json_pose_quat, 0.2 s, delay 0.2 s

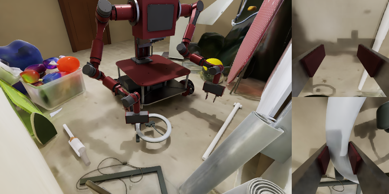R 427 -372 86, 1 1 -100, 45 89 1, 30. L 503 304 158, 1 0 -100, 95 30 1, 61. Base. Camera 1095 -690 873, -71 41 -56, 50 87 0
{"right": {"position": [0.427, -0.372, 0.086], "rotation": [0.004, 0.233, 0.973, 0.004], "gripper": 0.030}, "left": {"position": [0.503, 0.304, 0.158], "rotation": [0.004, 0.591, 0.806, 0.003], "gripper": 0.061}, "base": [0.000, 0.000, 0.000]}

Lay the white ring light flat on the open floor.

{"right": {"position": [0.423, -0.373, 0.049], "rotation": [0.001, 0.234, 0.972, 0.000], "gripper": 0.000}, "left": {"gripper": 0.059}}
